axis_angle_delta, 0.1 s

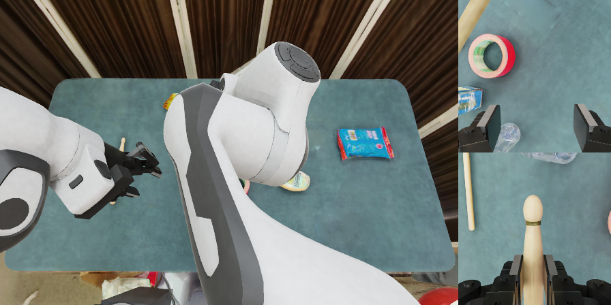R 434 32 303, -3 42 -91, 6 -90 -42, 15. L 348 147 331, 4 -32 -95, -64 72 -27, 54. Camera 220 -35 847, 37 2 -93, 7 -100 1

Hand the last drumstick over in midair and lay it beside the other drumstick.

right position: 0.0 0.0 0.0; gripper: 0.0
left position: -0.7 -2.4 2.7; rotation: -0.19 -0.27 -0.94 14.9; gripper: 5.4
